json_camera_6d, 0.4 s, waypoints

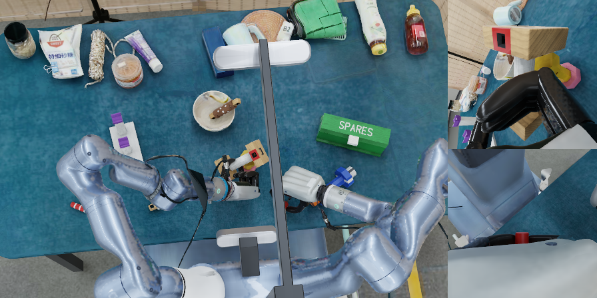R 155 150 1453, -38 68 63, -79 -59 17, 16, tips -5 98 111, -22 109 141, -25 79 89, -39 79 74, -58 82 68. L 33 35 1460, -10 -70 71, 57 54 62, 23, tips 3 97 118, 24 117 143, 24 77 86, 39 75 74, 56 75 66. Camera 1474, 0 -35 -94
{"right": {"position": [0.155, 0.150, 1.453], "rotation": [-0.485, 0.432, -0.760, -0.789, -0.590, 0.169], "gripper": 0.016, "thumb": [-0.005, 0.098, 0.111], "index": [-0.022, 0.109, 0.141], "middle": [-0.025, 0.079, 0.089], "ring": [-0.039, 0.079, 0.074], "little": [-0.058, 0.082, 0.068]}, "left": {"position": [0.033, 0.035, 1.460], "rotation": [0.817, -0.464, -0.343, 0.569, 0.544, 0.617], "gripper": 0.023, "thumb": [0.003, 0.097, 0.118], "index": [0.024, 0.117, 0.143], "middle": [0.024, 0.077, 0.086], "ring": [0.039, 0.075, 0.074], "little": [0.056, 0.075, 0.066]}}

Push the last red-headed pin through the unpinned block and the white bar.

{"right": {"position": [0.155, 0.082, 1.378], "rotation": [-0.320, 0.203, -0.925, -0.666, -0.742, 0.068], "gripper": 0.000, "thumb": [-0.005, 0.098, 0.112], "index": [-0.022, 0.109, 0.141], "middle": [-0.025, 0.079, 0.089], "ring": [-0.039, 0.079, 0.074], "little": [-0.058, 0.082, 0.068]}, "left": {"position": [0.034, 0.036, 1.460], "rotation": [0.817, -0.464, -0.343, 0.569, 0.546, 0.615], "gripper": 0.000, "thumb": [0.003, 0.097, 0.119], "index": [0.024, 0.116, 0.143], "middle": [0.024, 0.077, 0.086], "ring": [0.039, 0.075, 0.074], "little": [0.056, 0.075, 0.066]}}
